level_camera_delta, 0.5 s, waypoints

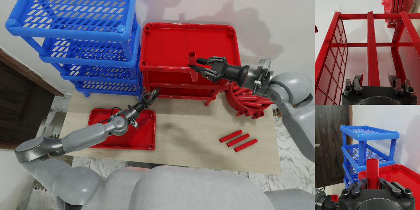R 129 496 345, -82 31 48, 49 -6 87, 26. L 8 785 361, 73 6 68, -5 100 -4, 62. Camera 1079, 0 94 34, 100 0 0

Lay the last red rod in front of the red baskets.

R595590415495480470474 L485498483500500500501
